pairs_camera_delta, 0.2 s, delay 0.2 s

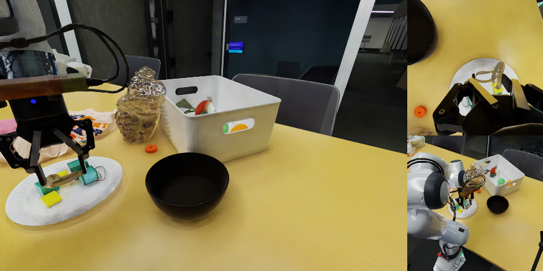R -267 76 385, 14 96 26, -84 25 -48, 63. Camera 332, 1 -88 -47

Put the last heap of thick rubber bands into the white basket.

position x=-2 y=-1 z=-2 rotation rx=+0.0 ry=-0.7 rz=+0.5 grip=-40
